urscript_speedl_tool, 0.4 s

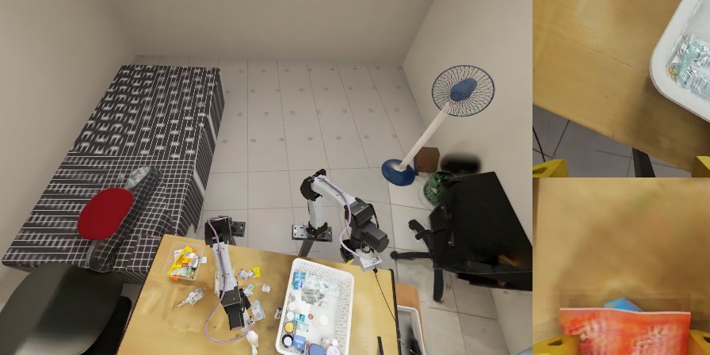R -119 1259 111, 6 99 -8, -84 1 -55, 46. L 352 1005 263, 11 91 -40, -96 0 -28, 55. Camera 1269, 0 84 54, 100 0 0

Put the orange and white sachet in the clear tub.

speedl(in_tool([0.005, 0.004, -0.096, 0.00, 0.02, 0.00]), a=5) # right
rq_move(141) # right
speedl(in_tool([0.000, 0.000, 0.000, 0.00, 0.00, 0.00]), a=5) # left
rq_move(106) # left
